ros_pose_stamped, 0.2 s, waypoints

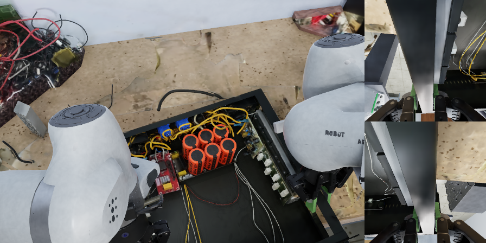R 340 -273 102, -43 -6 -90, 15 -99 -1, 25. L 284 90 110, -43 -7 -90, 17 -99 0, 25. Camera 204 30 771, 48 -9 -87, -19 -98 0
right_pose: {position: {x: 0.3403, y: -0.2726, z: 0.1022}, orientation: {x: 0.971, y: 0.075, z: -0.225, w: 0.013}}
right_gripper: {position: 0.0250}
left_pose: {position: {x: 0.2844, y: 0.0898, z: 0.1100}, orientation: {x: 0.972, y: 0.081, z: -0.221, w: 0.019}}
left_gripper: {position: 0.0248}

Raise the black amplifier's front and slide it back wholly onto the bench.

right_pose: {position: {x: 0.3490, y: -0.2729, z: 0.1106}, orientation: {x: 0.973, y: 0.080, z: -0.217, w: 0.016}}
right_gripper: {position: 0.0000}
left_pose: {position: {x: 0.2886, y: 0.0910, z: 0.1179}, orientation: {x: 0.973, y: 0.082, z: -0.215, w: 0.018}}
left_gripper: {position: 0.0000}
